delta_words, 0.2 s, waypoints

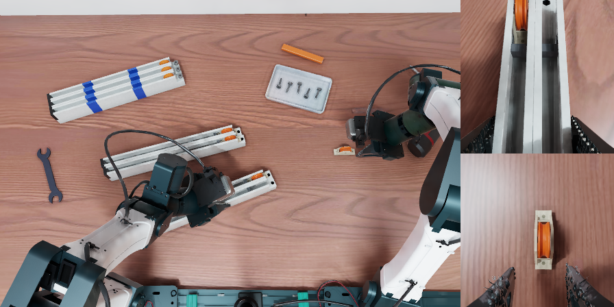R 274 861 324, -50 87 -3, -2 2 100, 35. L -54 858 208, 66 70 26, 36 0 -93, 42. Camera 900, -4 94 34, 100 4 0

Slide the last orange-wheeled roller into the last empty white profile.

R right 1 down 6 away 2 cw 1 close 1 L right 0 close 42
